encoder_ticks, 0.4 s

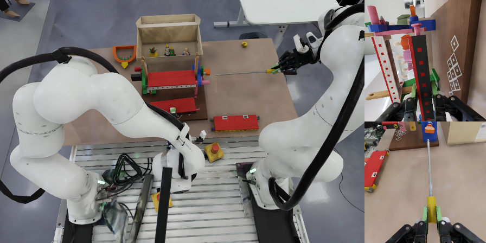R joints -37 14 4 -122 42 100 -142, 458 -508 89, 0 77 -64, 100 -1 0, 18. L joints -32 31 -59 -142 100 69 -65, 257 -3 91, 99 5 -10, -10 -1 -100, 26. Camera -193 -21 939, 43 -2 -90, -7 -100 -1
1631,2205,2091,655,2522,3186,438,18,1688,2406,1378,434,3185,2832,1313,26

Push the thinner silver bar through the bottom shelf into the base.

1632,2123,2088,539,2534,3207,407,0,1688,2406,1378,434,3185,2832,1313,0
